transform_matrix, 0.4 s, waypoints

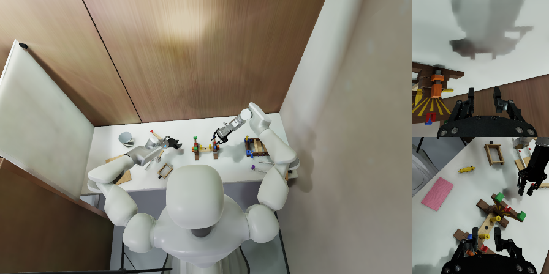R 503 -105 205, -17 69 -71, 77 54 34, 25. L 583 128 73, 45 -49 -75, 77 64 3, 29. Camera -136 -29 1298, 52 -2 -85, -7 -100 -3
right matrix: -0.612 0.773 -0.167 0.503 0.488 0.536 0.689 -0.105 0.622 0.340 -0.706 0.205; gripper: 0.025
left matrix: -0.462 0.767 0.445 0.583 0.589 0.641 -0.493 0.128 -0.663 0.034 -0.747 0.073; gripper: 0.029

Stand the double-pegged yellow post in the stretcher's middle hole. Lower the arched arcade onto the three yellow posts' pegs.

right matrix: -0.887 0.410 -0.211 0.474 0.234 0.795 0.559 -0.061 0.397 0.447 -0.802 0.206
left matrix: -0.662 0.403 0.632 0.603 0.312 0.915 -0.257 0.162 -0.681 0.027 -0.731 0.068; gripper: 0.030
